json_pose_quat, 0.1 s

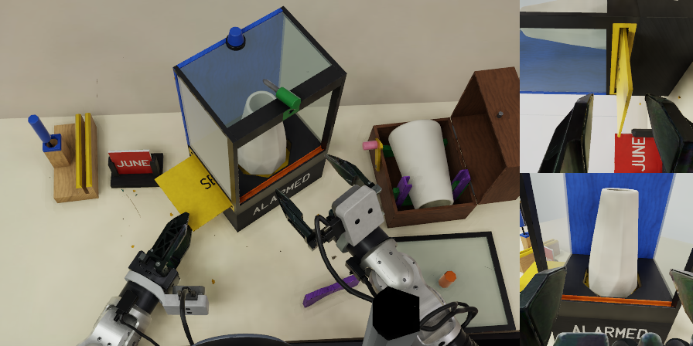R 327 -87 169, 82 57 -5, 57 -82 6, 77. L 299 77 85, 85 -53 2, 1 -2 -100, 36. Camera -9 2 875, 44 -4 -90, -5 -100 1
{"right": {"position": [0.327, -0.087, 0.169], "rotation": [0.184, -0.684, -0.236, -0.665], "gripper": 0.077}, "left": {"position": [0.299, 0.077, 0.085], "rotation": [0.341, -0.343, 0.611, -0.626], "gripper": 0.036}}

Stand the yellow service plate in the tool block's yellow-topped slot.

{"right": {"position": [0.316, -0.095, 0.161], "rotation": [0.163, -0.706, -0.308, -0.617], "gripper": 0.078}, "left": {"position": [0.322, 0.064, 0.080], "rotation": [0.350, -0.350, 0.613, -0.615], "gripper": 0.035}}
